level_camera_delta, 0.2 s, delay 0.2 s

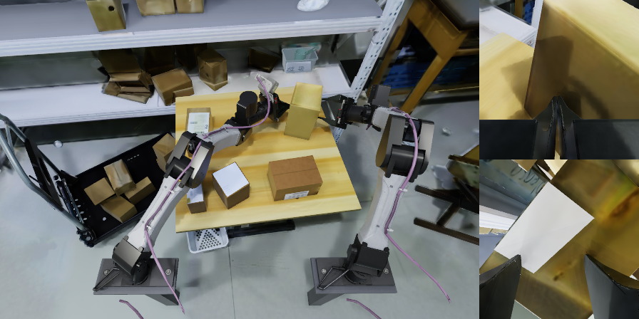R 298 748 713, -69 44 57, -19 65 -73, 61. L 174 753 736, 83 -3 55, 53 -25 -81, 0. Camera 849, 0 84 55, 100 0 0

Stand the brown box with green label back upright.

R476479498504493502499 L517486480501508499500
